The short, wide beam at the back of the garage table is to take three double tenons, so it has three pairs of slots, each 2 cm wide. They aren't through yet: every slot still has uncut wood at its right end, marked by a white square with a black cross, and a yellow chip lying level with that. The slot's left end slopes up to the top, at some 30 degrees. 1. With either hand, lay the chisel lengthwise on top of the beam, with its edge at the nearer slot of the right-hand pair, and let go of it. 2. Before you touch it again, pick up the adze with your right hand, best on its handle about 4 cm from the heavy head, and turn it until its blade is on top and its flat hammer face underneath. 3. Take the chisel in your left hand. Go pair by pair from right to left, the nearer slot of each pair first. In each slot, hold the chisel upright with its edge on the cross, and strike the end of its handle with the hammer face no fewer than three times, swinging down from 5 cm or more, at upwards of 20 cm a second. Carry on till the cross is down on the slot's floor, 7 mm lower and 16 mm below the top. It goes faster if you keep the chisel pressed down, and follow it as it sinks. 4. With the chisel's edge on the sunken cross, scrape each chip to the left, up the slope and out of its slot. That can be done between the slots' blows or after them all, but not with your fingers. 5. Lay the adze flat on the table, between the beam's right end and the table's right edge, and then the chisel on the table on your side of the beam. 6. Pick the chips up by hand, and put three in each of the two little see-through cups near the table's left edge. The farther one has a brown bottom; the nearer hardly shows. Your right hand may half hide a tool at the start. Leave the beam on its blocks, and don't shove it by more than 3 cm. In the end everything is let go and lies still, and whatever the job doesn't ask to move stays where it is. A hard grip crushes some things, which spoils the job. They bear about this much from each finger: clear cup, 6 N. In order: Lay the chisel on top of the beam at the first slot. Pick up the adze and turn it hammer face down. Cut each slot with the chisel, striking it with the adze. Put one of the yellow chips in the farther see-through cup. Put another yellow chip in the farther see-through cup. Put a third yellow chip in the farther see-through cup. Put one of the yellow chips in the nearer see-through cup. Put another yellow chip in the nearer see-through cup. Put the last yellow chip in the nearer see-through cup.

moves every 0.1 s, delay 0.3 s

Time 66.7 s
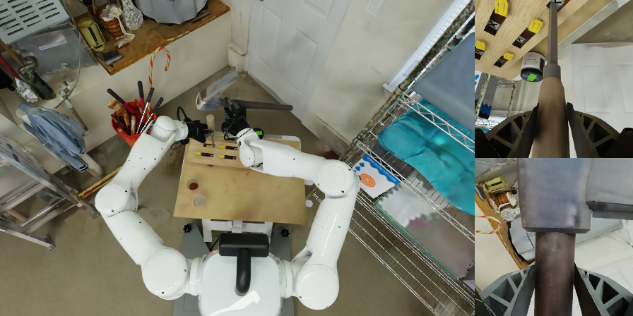C563 R491709425457497590531406512033e576674324 L476752418567560544442504582030e408704315

L496511498
L496511497
L496511497
L496511497
L496511498
L496511498
L496511497
L496511497
L497511497
R502532503504501486490 L496511497
R504564507507501471490 L496511497
R503523504499500493490 L496511497
R502456501494500523490 L496511497
R501477502502501506490 L497509498
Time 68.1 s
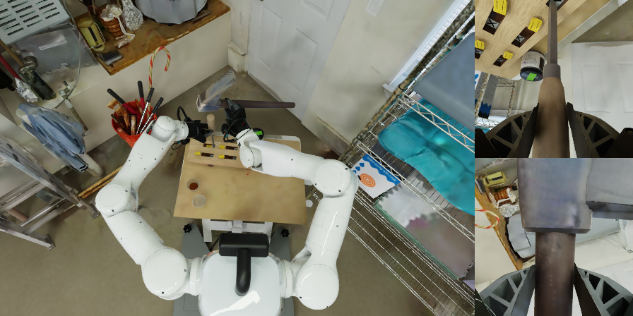C563 R491715426457498590519402507033e575674324 L477752418567560544442504582030e408705315

R496539499508499477490 L497509498
R497530496497499493490 L496509498
R501465498491499522490 L497509498
R501475503502501506490 L497507499
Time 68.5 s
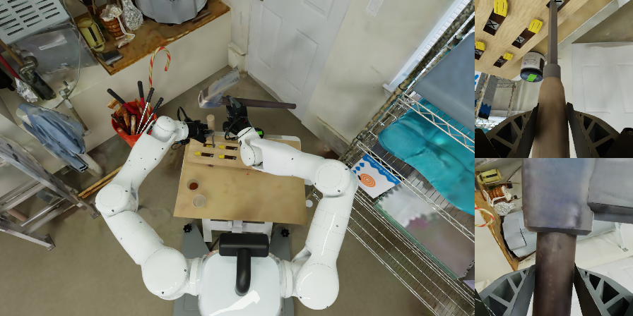C563 R492713427458496591520402505033e575675324 L477753418566560544442504582030e408705315

R496538500508499477490 L497507499
R496530496497499493490 L497507499
R502466498491500522490 L497507499
R501475503502501506490 L497505500
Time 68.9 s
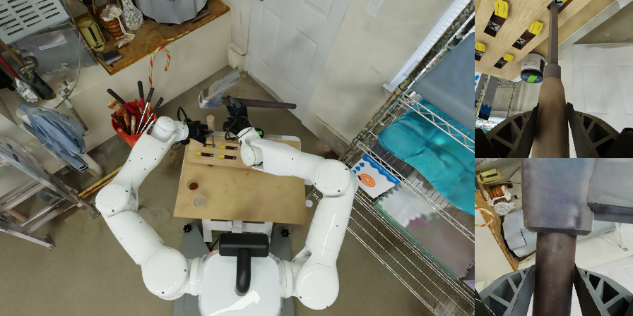C563 R492714428458496590520402505033e575675324 L477753418566561544442504582030e408705315

R496537500508499477490 L497505500
R496530496498499493490 L497504499
R502466498492499522490 L498504499
R501442503499501521490 L498503500
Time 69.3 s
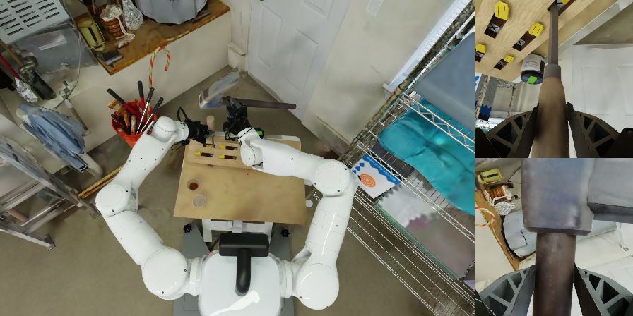C563 R492714428458496591520402505033e575675325 L476754418566561543442504582030e408705315

R497471500502500506490 L498503500
R496505497 L498503500
R498507498 L498503500
R498501499 L498503500
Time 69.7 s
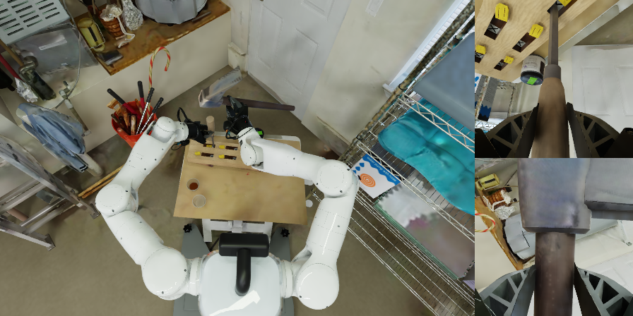C563 R493709427458494591533406509032e576676324 L476754418566561543442505582030e408705315

R498501499 L499503500
L499503499
L499503499
L499502499
L499502499
L499503499
L499503499
L499502499
R517502496495503503490 L499498499
R534504492491507506490 L499493499500500500490
R556504490487513509490 L500493499
R564502486484515511490 L501494500
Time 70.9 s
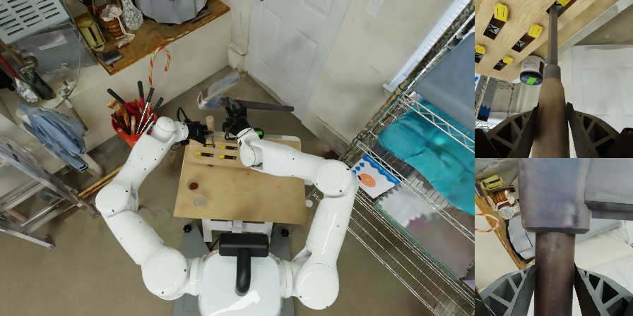C563 R494711426458498591533407514033e579675323 L476755418566562544442505581029e408705314

R563504484484514511490 L502494501
R558506484484514511490 L502494501
R547514485483514511490 L502494501
R540519486484514511490 L502494501
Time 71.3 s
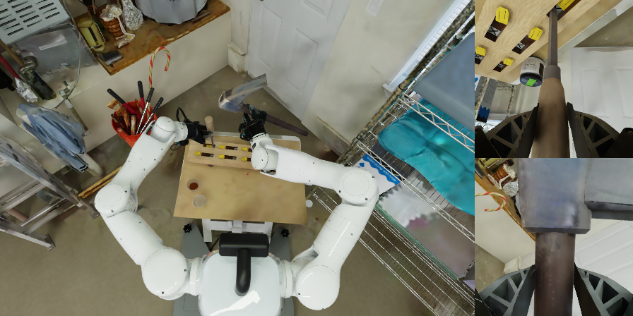C563 R516715421476513596548416524033e591674317 L475755417565562543442505581029e407704314

R532524488484514511490 L497495501
R529527490484514511490 L492497502
R525533491483514511490 L486499503
R524534492483515511490 L485499502
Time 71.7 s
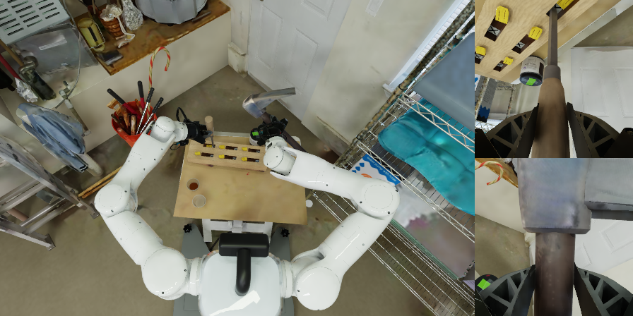C563 R537723415493535593567432530033e602676309 L475754417565562543442505581029e407704314

R521536492483515511490 L485495502
R519538493483514511490 L485491502
R518540493483514511490 L485489503
R518541493483515511490 L485489503
